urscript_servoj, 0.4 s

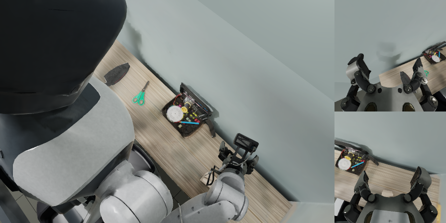R joints -108 -77 123 -133 -52 -29 63, 358 -342 202, 77 22 -60, 29 -96 2, 121. L joints 96 -72 -149 -118 14 -50 -70, 353 448 356, 90 -37 -25, -38 -92 -1, 121. Camera 66 -265 994, 24 25 -94, 72 -69 0
servoj([-1.8781, -1.3436, 2.1457, -2.3208, -0.9022, -0.5088, 1.1005]) # right
rq_move(0) # right
servoj([1.6811, -1.2567, -2.5926, -2.0646, 0.2440, -0.8673, -1.2228]) # left
rq_move(0) # left

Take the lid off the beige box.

servoj([-1.8723, -1.2861, 2.1262, -2.3656, -0.8691, -0.3812, 1.3337]) # right
rq_move(91) # right
